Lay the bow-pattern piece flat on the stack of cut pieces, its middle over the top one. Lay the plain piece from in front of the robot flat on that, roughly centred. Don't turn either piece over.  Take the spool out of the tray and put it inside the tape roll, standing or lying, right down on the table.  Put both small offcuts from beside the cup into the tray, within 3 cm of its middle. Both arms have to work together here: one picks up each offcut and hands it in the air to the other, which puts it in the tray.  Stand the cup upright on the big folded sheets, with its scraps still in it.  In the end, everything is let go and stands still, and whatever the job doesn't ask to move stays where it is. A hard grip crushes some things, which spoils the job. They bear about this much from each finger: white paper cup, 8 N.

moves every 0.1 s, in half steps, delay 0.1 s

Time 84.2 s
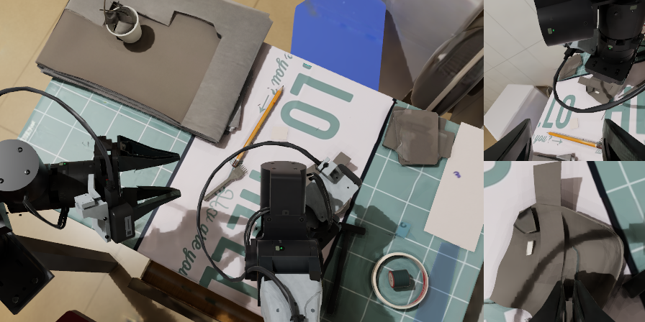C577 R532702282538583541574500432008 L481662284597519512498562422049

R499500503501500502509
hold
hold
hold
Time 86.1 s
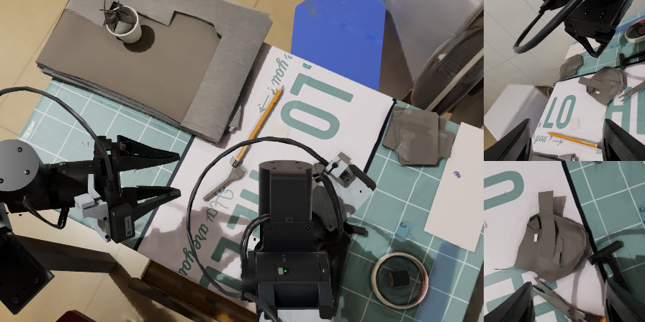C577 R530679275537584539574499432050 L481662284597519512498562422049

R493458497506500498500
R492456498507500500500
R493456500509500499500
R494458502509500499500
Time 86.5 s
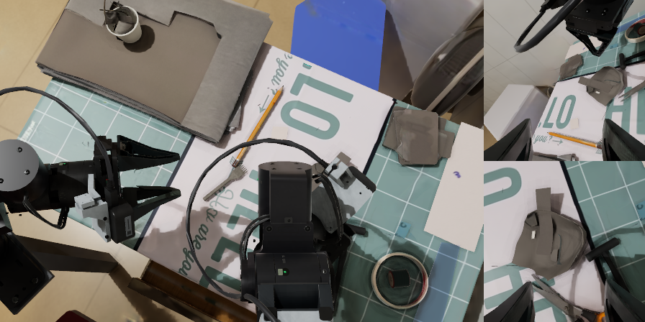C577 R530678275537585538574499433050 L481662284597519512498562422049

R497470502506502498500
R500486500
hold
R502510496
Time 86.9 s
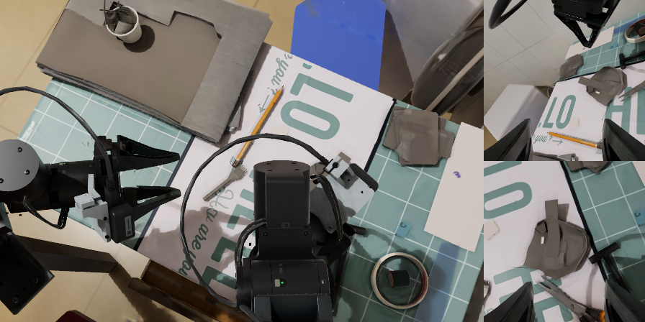C577 R529672275537583542573501432050 L481662284597519512498562422049

R501508497
R500508500
R500508500
R500508500
R500508500
R500508500
R500508500
R500508500
R500508500
R500508500
R500508500
R500506500
R500506500
R500506500
R500506500
R500506500
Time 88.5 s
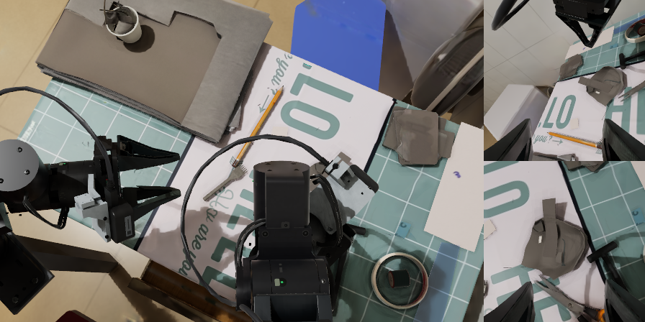C577 R529673275538583541573500432050 L481662284597519512498562422049

hold
hold
hold
hold
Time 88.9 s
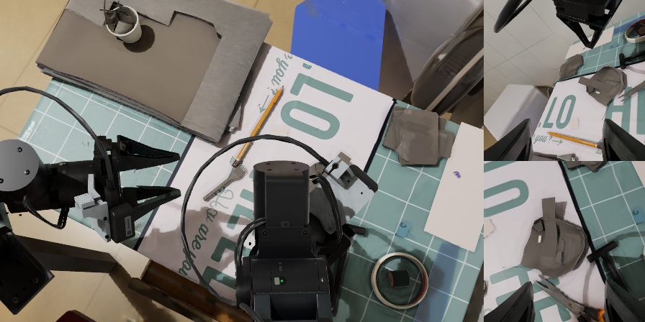C577 R529673275538583541573500432050 L481662284597519512498562422049

done
